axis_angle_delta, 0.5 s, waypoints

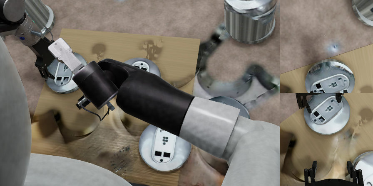R 370 132 59, 30 37 -88, 75 -66 -1, 69. L 453 261 62, -4 -10 -99, 94 -35 0, 68. Camera 31 -196 869, 39 22 -89, 15 -97 -18

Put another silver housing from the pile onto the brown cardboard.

right position: -4.0 -21.2 0.4; rotation: -0.81 0.54 0.24 8.4; gripper: 6.9
left position: -4.7 -20.0 0.4; rotation: -0.94 0.30 0.15 8.3; gripper: 6.9
